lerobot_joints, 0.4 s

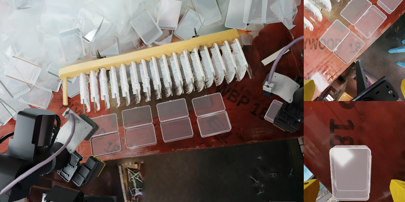R joints 6 89 55 -50 -10 -55, 278 -252 66, 11 19 -98, 87 -49 0, 78. L joints -13 42 55 -81 10 21, 133 252 192, 33 -24 -91, -58 -81 0, 94. Camera -4 -4 933, 32 12 -94, 4 -99 -12
{"right_j1.pos": 5.6, "right_j2.pos": 88.5, "right_j3.pos": 55.5, "right_j4.pos": -49.8, "right_j5.pos": -9.9, "right_j6.pos": -54.5, "right_grip.pos": 83, "left_j1.pos": -12.7, "left_j2.pos": 42.4, "left_j3.pos": 55.3, "left_j4.pos": -80.6, "left_j5.pos": 9.6, "left_j6.pos": 21.3, "left_grip.pos": 100}

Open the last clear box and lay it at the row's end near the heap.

{"right_j1.pos": 6.0, "right_j2.pos": 89.7, "right_j3.pos": 54.2, "right_j4.pos": -48.2, "right_j5.pos": -9.9, "right_j6.pos": -54.0, "right_grip.pos": 97, "left_j1.pos": -12.7, "left_j2.pos": 42.4, "left_j3.pos": 55.3, "left_j4.pos": -80.6, "left_j5.pos": 9.6, "left_j6.pos": 21.3, "left_grip.pos": 100}
